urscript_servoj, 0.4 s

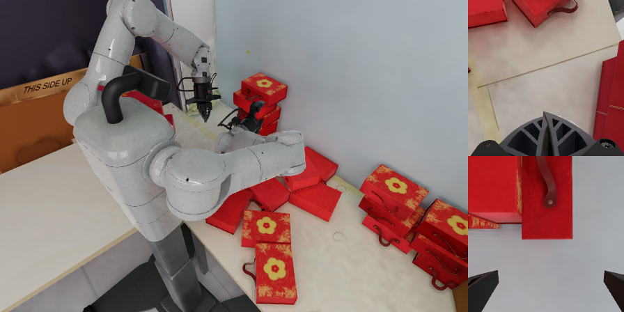R joints -13 -74 -30 -89 45 55 -64, 581 20 309, 99 14 0, 0 0 100, 89. L joints -46 -82 90 -89 -78 -28 -53, 406 199 288, -18 -20 -96, -91 41 8, 2. Camera -213 -501 980, 54 47 -70, 65 -76 0
servoj([-0.2225, -1.2828, -0.5174, -1.5611, 0.7817, 0.9585, -1.1123]) # right
rq_move(2) # right
servoj([-0.8092, -1.4353, 1.5789, -1.5539, -1.3553, -0.4826, -0.9314]) # left
rq_move(248) # left

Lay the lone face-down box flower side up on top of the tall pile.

halt
